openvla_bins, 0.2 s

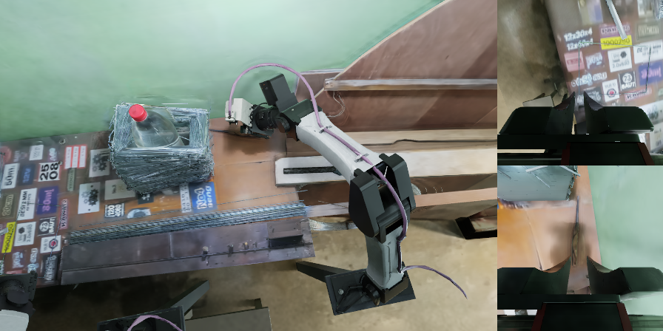R 7 -116 820, -65 2 76, 7 -99 9, 34. L -587 306 710, -66 8 74, 8 -98 17, 18. Camera 814, 0 -30 -95

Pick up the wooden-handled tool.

128 128 128 129 128 128 99 128 128 127 128 126 129 52
